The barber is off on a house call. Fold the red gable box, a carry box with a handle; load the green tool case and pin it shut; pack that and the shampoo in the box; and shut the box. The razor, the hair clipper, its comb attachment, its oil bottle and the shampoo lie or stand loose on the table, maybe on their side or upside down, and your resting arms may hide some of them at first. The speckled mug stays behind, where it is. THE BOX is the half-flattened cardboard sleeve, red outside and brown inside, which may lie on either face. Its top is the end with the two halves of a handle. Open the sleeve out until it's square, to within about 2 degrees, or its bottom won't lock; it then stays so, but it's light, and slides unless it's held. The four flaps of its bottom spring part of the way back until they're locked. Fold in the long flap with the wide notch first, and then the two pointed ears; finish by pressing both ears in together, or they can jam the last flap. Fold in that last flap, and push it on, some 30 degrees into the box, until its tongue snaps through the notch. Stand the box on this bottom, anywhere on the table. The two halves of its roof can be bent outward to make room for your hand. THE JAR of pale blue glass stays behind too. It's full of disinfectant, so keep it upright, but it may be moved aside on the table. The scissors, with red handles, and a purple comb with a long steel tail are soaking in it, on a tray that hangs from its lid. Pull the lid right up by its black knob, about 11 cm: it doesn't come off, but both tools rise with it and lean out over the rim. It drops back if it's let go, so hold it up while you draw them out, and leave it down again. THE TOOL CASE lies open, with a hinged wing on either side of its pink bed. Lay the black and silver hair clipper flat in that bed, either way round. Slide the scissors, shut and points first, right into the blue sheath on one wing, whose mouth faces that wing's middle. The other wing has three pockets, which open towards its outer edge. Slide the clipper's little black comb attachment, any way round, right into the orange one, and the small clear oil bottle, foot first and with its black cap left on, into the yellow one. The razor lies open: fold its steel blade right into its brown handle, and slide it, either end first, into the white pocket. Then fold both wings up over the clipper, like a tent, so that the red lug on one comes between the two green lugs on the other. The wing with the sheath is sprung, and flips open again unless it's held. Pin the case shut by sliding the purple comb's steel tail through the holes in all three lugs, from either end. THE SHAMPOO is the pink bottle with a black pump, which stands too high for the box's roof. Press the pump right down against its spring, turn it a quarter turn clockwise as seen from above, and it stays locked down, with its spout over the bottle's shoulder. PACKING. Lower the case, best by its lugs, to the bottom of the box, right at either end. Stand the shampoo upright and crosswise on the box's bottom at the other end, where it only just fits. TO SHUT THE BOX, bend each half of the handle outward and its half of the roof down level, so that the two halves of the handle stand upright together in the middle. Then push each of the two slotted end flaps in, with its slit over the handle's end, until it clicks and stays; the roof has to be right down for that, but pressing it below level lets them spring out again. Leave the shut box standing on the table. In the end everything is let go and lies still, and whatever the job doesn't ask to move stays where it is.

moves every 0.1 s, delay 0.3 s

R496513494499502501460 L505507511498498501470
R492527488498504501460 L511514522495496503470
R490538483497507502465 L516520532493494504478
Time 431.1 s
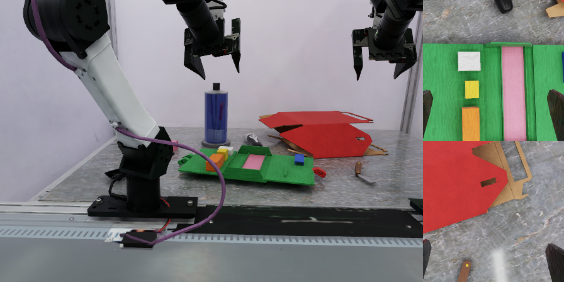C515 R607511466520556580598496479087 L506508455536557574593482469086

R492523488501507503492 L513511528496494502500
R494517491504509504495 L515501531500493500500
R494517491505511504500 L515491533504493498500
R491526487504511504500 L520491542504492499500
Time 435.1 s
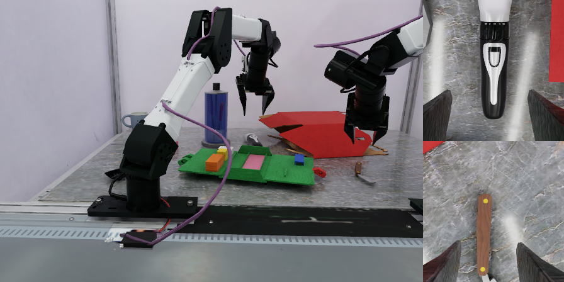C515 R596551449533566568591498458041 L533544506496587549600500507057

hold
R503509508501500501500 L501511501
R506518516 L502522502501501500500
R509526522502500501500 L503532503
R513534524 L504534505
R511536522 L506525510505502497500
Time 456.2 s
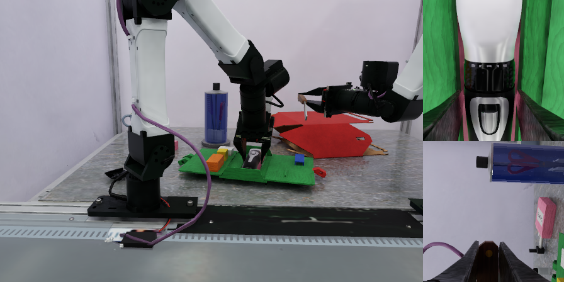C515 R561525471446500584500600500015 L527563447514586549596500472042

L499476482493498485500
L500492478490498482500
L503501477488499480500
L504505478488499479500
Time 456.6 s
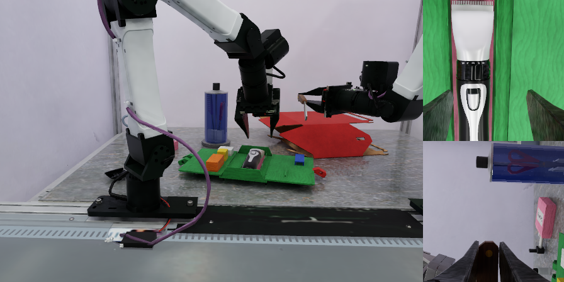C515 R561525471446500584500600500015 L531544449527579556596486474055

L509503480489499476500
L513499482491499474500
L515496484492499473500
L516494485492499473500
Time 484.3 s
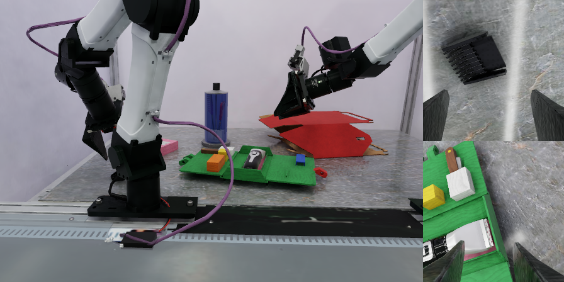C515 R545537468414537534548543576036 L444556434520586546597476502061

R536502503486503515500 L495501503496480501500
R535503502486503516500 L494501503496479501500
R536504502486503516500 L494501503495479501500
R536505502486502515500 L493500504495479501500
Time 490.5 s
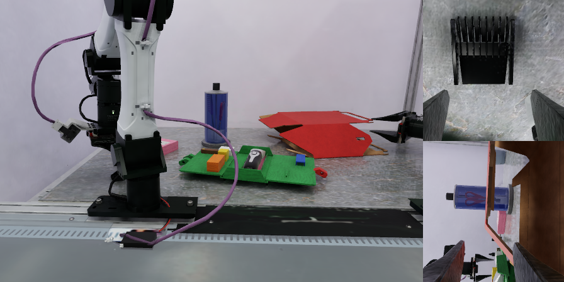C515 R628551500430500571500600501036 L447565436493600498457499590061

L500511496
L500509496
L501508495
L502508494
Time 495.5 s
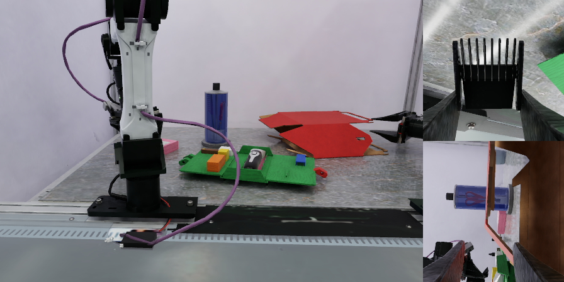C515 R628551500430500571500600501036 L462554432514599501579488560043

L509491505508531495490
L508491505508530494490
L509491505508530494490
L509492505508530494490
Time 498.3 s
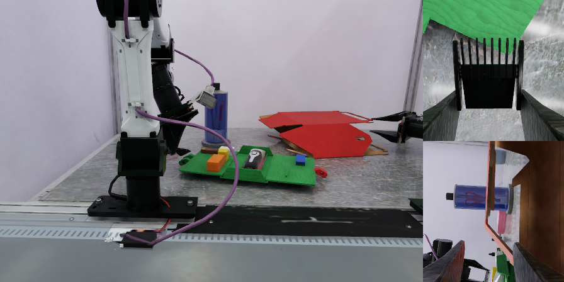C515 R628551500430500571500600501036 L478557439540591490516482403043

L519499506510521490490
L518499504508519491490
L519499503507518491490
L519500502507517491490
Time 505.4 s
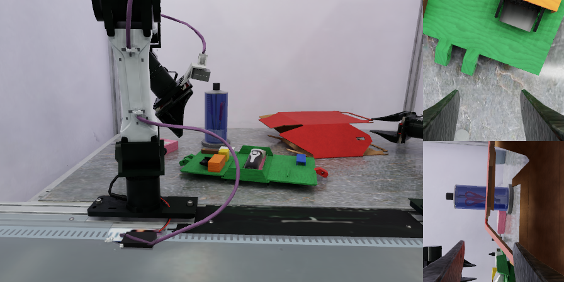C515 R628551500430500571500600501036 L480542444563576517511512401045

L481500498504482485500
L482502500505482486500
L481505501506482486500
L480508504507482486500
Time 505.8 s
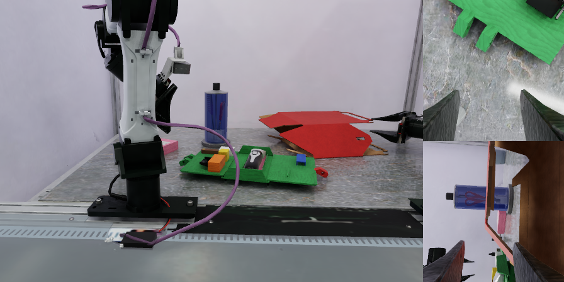C515 R628551500430500571500600501036 L473541445566568531532512406045

L477511507508481487500
L476514508508481487500
L476516509508482488500
L478514509508483489500
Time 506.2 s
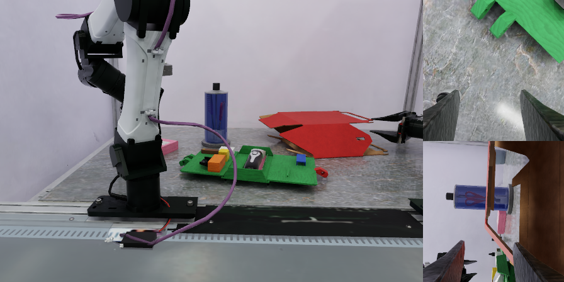C515 R628551500430500571500600501036 L464544445566557550555509417045

L481512509507486490500
L488506507505490493500
L490505507505492494500
L492505505504492495500
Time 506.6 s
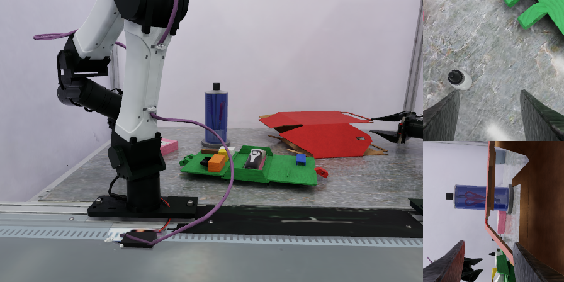C515 R628551500430500571500600501036 L458549446561549562568507427045

L491506503503492494500
L491506503502492494500
L491506503502493494500
L493506502502493494500
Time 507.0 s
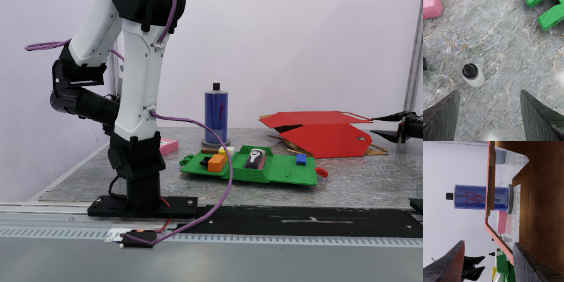C515 R628551500430500571500600501036 L455551448558544568574506433045

L493506502502493494500
L495504502502495495500
L497502502502496496500
L498501501502498497500
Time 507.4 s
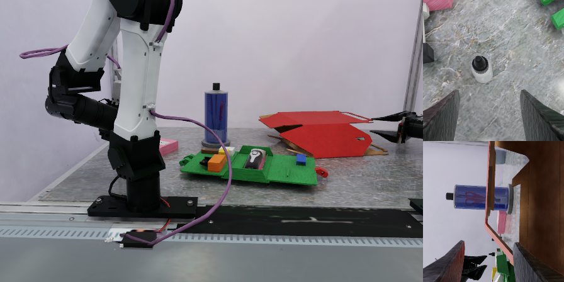C515 R628551500430500571500600501036 L452553448555541573579504439045

L500501500501498497500
L500500500501498497500
L500500500501498497500
L500500499501499497500
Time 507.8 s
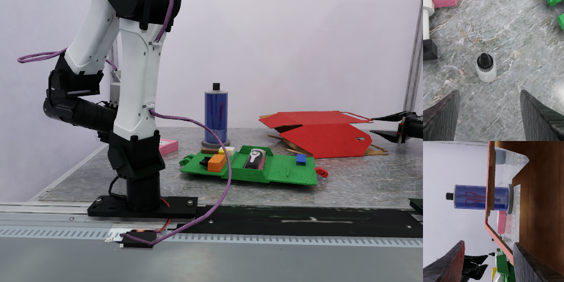C515 R628551500430500571500600501036 L452554449554540574580503440045

L500500500
hold
hold
hold
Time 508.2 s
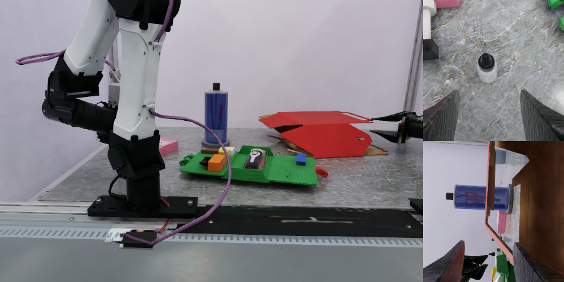C515 R628551500430500571500600501036 L451554449554539575581502441045

hold
hold
L503505506
L506510512
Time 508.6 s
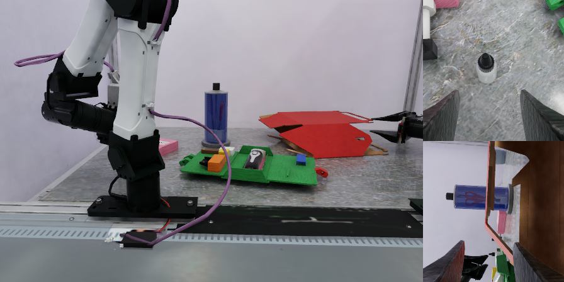C515 R628551500430500571500600501036 L451554449554538575581501441045

L508514516
L506513518
L500509518501497502500
L495504514501497503500
L493501510500497503500
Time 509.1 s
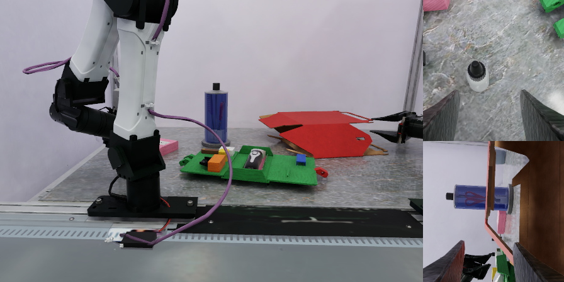C515 R628551500430500571500600501036 L456558451556537574580499440045

L494502509500497503500
L497505508499498503500
L499507508499498503500
L499508508499498503500
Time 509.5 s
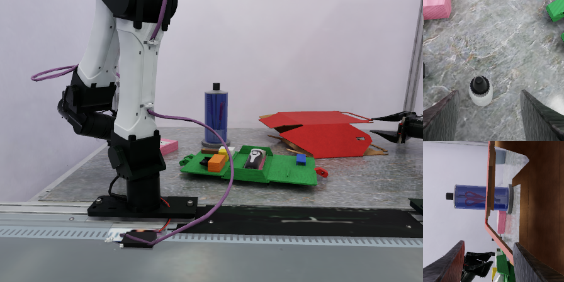C515 R628551500430500571500600501036 L456559454555536575581500441045

L498509508498497503500
L498510509498497503500
L496509508498497503500
L495508506497497503500
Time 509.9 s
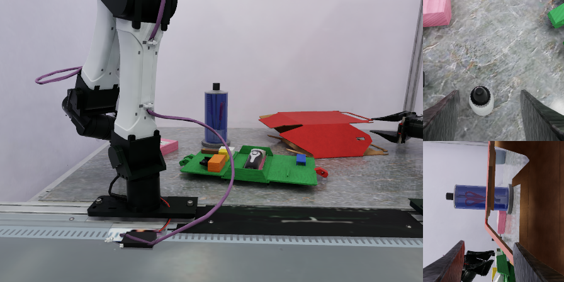C515 R628551500430500571500600501036 L457560455556535575580501440045

L493506504498497503500
L494505503498497503500
L494505502497497503500
L495505501497497503500
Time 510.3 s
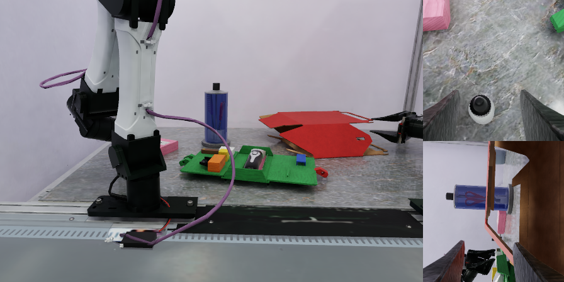C515 R628551500430500571500600501036 L458561457556535575580501440045

L496505501497498503500
L497503500
L498502500
hold
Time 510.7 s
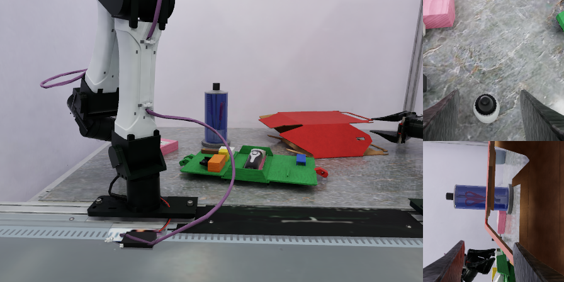C515 R628551500430500571500600501036 L457561457554536576581501441045

hold
hold
L501499500501500500460
L501499500501500499460
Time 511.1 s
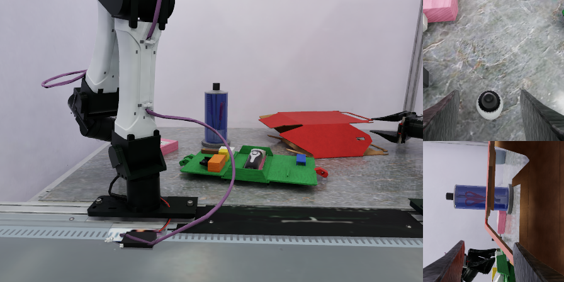C515 R628551500430500571500600501036 L456562457553539576582501442045

L501499500501500500469
L501499500501500499487
L501499500501500499487
L501499500501500500487
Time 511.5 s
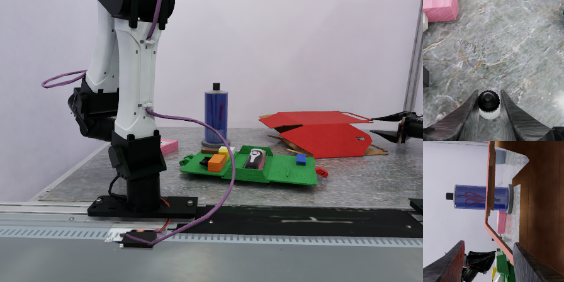C515 R628551500430500571500600501036 L456562457553539576582502442014

hold
hold
hold
hold
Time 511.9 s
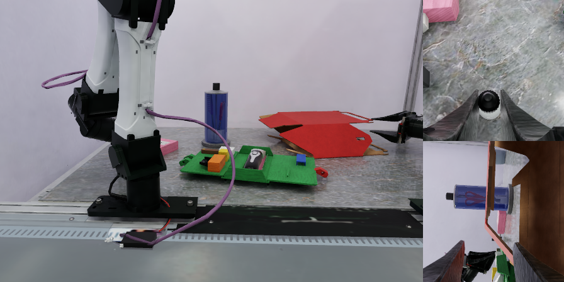C515 R628551500430500571500600501036 L456562457552538576582502443014

L501479500499500499490
L503460500498499498490
L506459501492493496490
L508466503487488494490
L512486500479483490490
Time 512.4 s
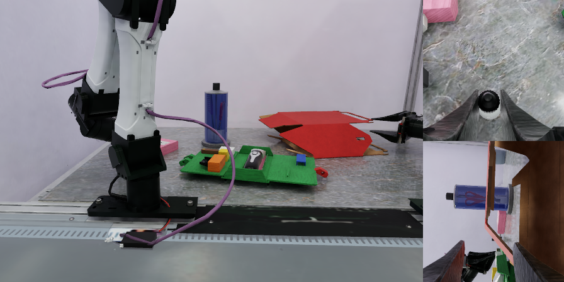C515 R628551500430500571500600501036 L457560457552538576582501443014

L510497499475479488490
L506499500474477489490
L503496502475476491490
L501493504476475492490
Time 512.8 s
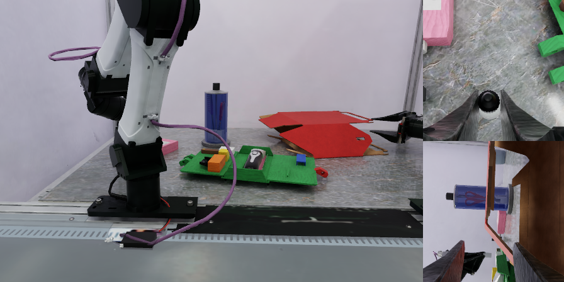C515 R628551500430500571500600501036 L462551457549542576585495448014

L500491505478475493490
L501492505478475494490
L501493504478475494490
L501493505478475494490
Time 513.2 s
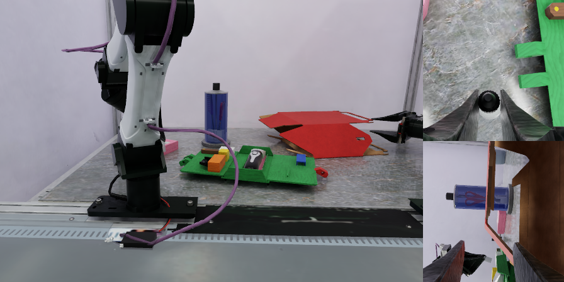C515 R628551500430500571500600501036 L467551456541557571591474468014

L501494505478475494490
L502496504478475495490
L503496504478475495490
L503496504479476495490
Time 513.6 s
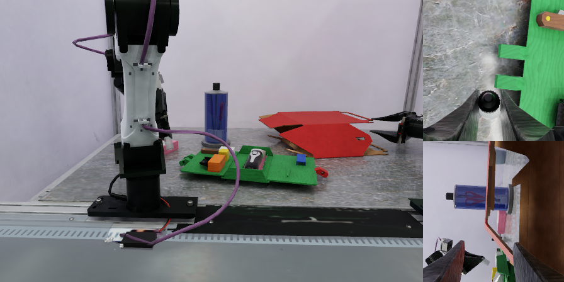C515 R628551500430500571500600501036 L471550456534569564592463492014

L503497505479476495490
L504498504479476496490
L505499504479477496490
L506499504480477496490
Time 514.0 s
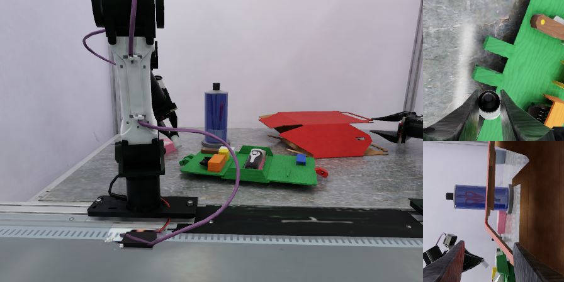C515 R628551500430500571500600501036 L475551456528580553589458517014

L505499504480477496490
L506500504480478496490
L507501504480478496490
L508502504479478496490
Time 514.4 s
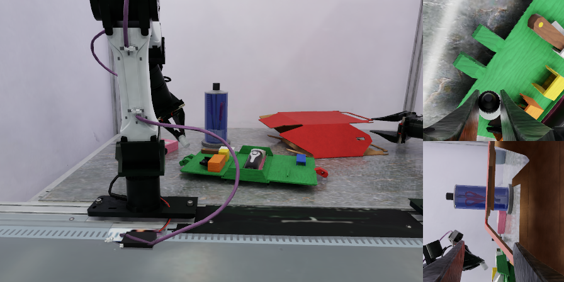C515 R628551500430500571500600501036 L479552455525588541582458539014

L509503503479479496490
L509503504479479496490
L509503503479480496490
L510504503479480496490
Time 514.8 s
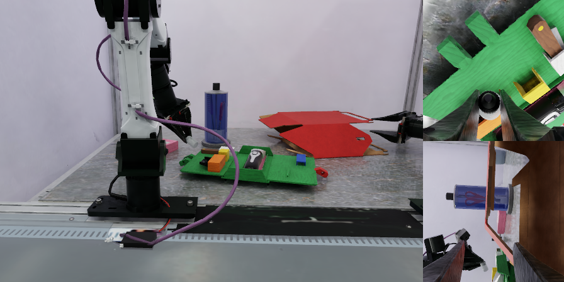C515 R628551500430500571500600501036 L483554455525594525568465564014

L511504502479480495490
L512503501480481495490
L511502501482483495490
L510501501484486496490
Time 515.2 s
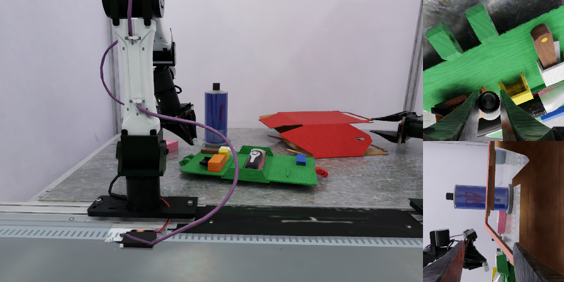C515 R628551500430500571500600501036 L486556455526596512555475579014

L506499501489490498490
L506499501490492498490
L506499501490492498490
L507500502488491497490
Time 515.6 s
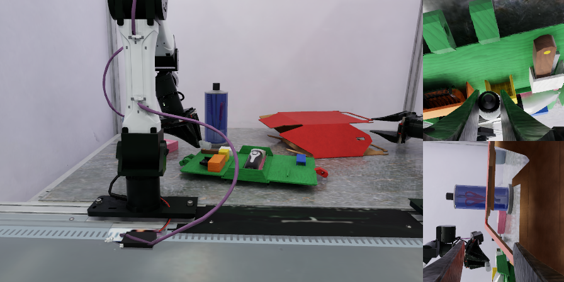C515 R628551500430500571500600501036 L490559455531595500540487591014

L507501501488491497490
L504499501491494498490
L502497500494496500490
L501496501496498501490
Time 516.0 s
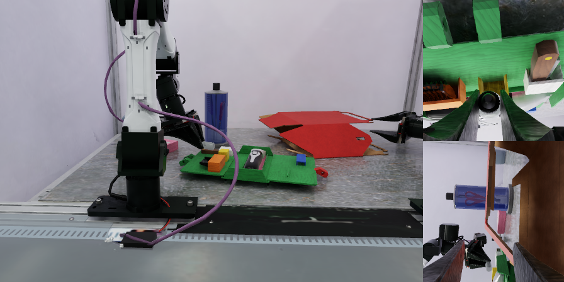C515 R628551500430500571500600501036 L492559456534594496533492594014

L500496501497499501490
L499496501497500501490
L499496501497500501490
L499497501
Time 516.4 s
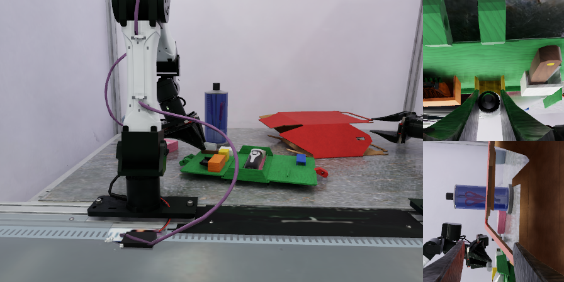C515 R628551500430500571500600501036 L493560455535593494529496596014

L499500498
L499501497
L499501498
hold
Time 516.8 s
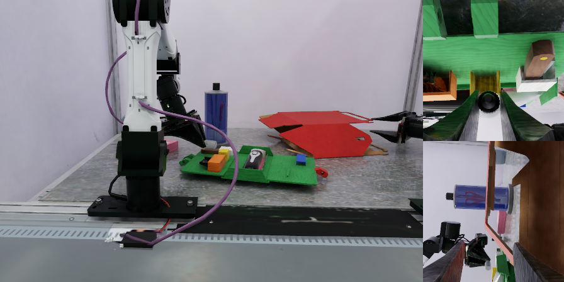C515 R628551500430500571500600501036 L493559456535593492528497596014

hold
hold
hold
hold
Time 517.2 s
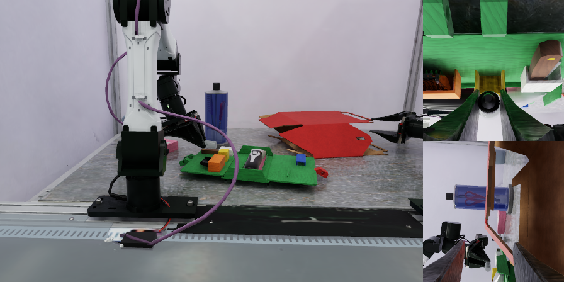C515 R628551500430500571500600501036 L493559455535593491529499596014

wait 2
L501511499
L502519498501498500490
L502521498
L501520496
L501516497
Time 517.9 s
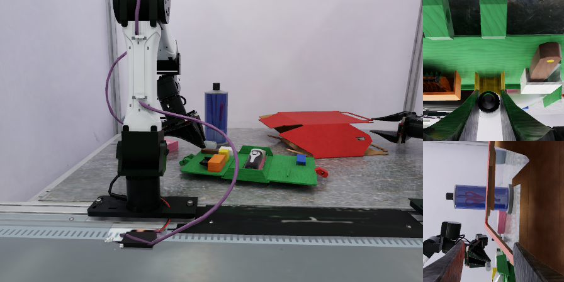C515 R628551500430500571500600501036 L493560456535593492528498596014

L500512498
L500510496
L500508495
L500507494
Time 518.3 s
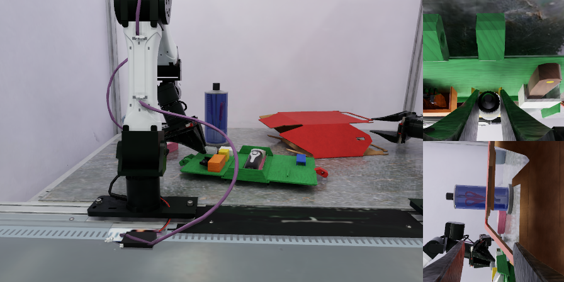C515 R628551500430500571500600501036 L493563456535594493527498596014

L506507492
L510506492
L511503496
L510500499
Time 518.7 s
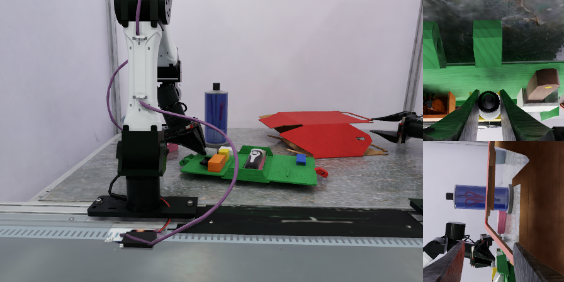C515 R628551500430500571500600501036 L494564456535594493527498596014

L509499500
L509499498
L509498498
L509498497
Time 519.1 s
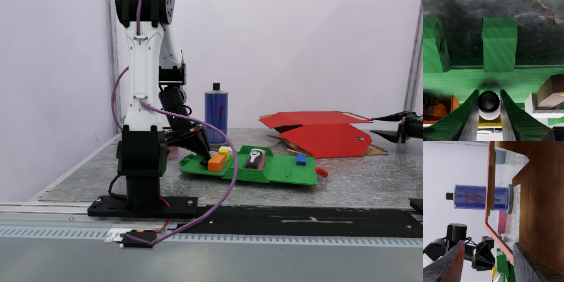C515 R628551500430500571500600501036 L497566454534594491528499596014

L509498497
L507498498
L504498498
L502498499
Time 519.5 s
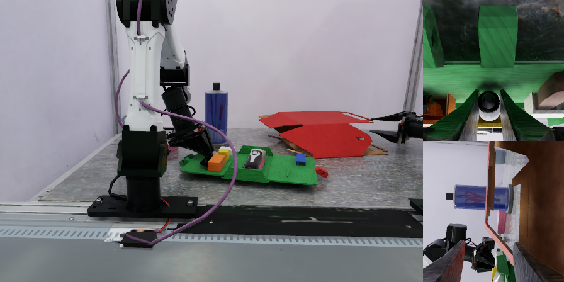C515 R628551500430500571500600501036 L499566454534593491527500596014

L501498499
L500497499
L500498499
L500498499
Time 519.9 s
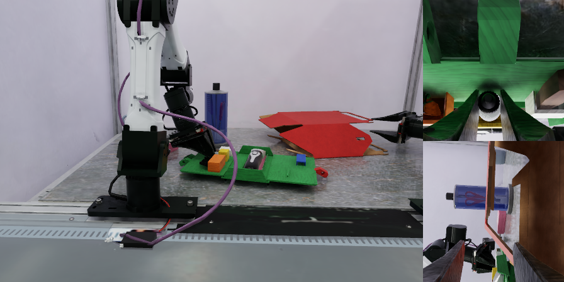C515 R628551500430500571500600501036 L500566453535593490527500596014

L500498499
L500498499
hold
hold
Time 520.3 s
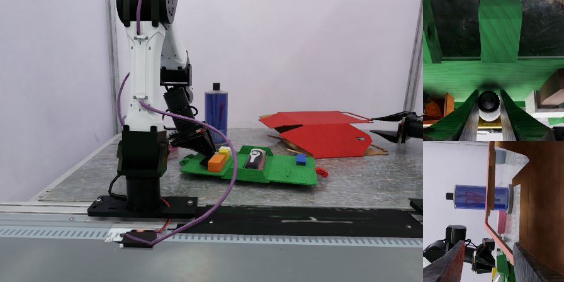C515 R628551500430500571500600501036 L500566453535593492527498596014

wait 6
L500499500500500500515
L500499500500500500515
L500499500500500500513
hold
hold
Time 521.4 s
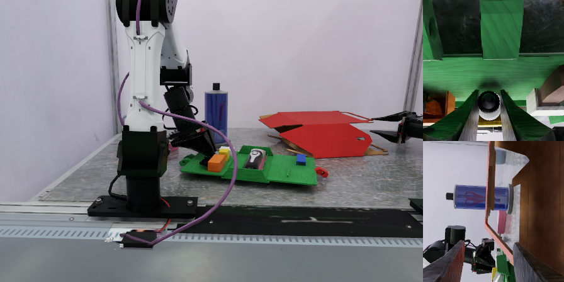C515 R628551500430500571500600501036 L500566453535594492527498596027

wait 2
L499492500
L498484500
L506471501502502499500
L513461504505503497500
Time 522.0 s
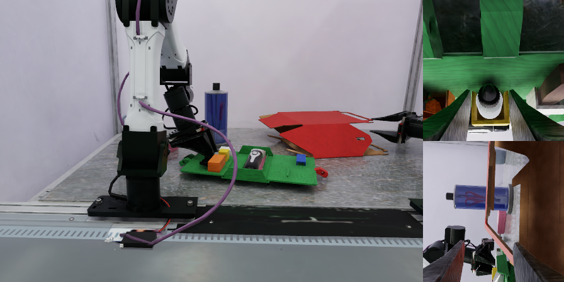C515 R628551500430500571500600501036 L500565453534594492527498596028

L516462506506504497500
L528473503508506495500
L538484501509507493500
L545490501510508492500
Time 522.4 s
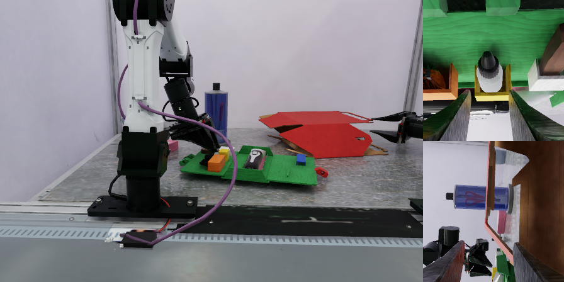C515 R628551500430500571500600501036 L502557453535594495530495595028

L550492504513508490500
L550493508514507490500
L547495509514506490500
R494500506 L548493513515507489500
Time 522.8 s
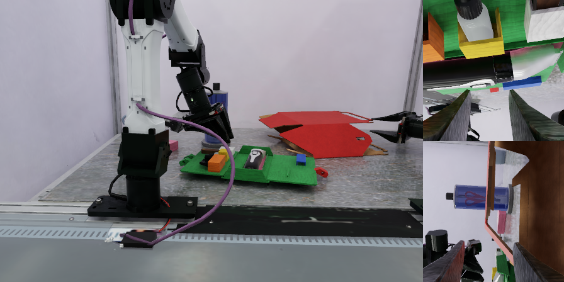C515 R628551500430500571500600501036 L513553450538592498539486591028

R488500512 L549492514516508488500
R486500514 L545492514515507489500
R481499520 L547492516516508488500
R479500524 L549493518517509488500
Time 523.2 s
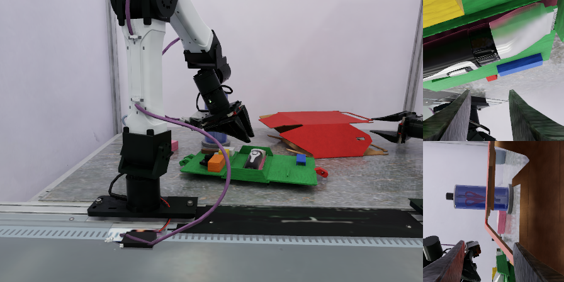C515 R628551500430500571500600501036 L526552450545589504546473585028

R484502522 L542495517514508489500
R483504523498502501500 L544496521516509489500
R482507524497503502500 L546493525518510488500
R486507521497503502500 L539491524516508489500
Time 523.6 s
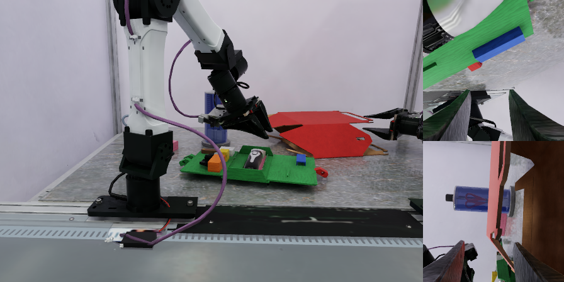C515 R622549505428499570501600503036 L538550451553584511551458575028

R490506515497502502500 L542487528518511487500
R496505509497502501500 L543483533521513486500
R501504507497502501500 L547482538524515485500
R501504507498502501500 L548482539526517484500
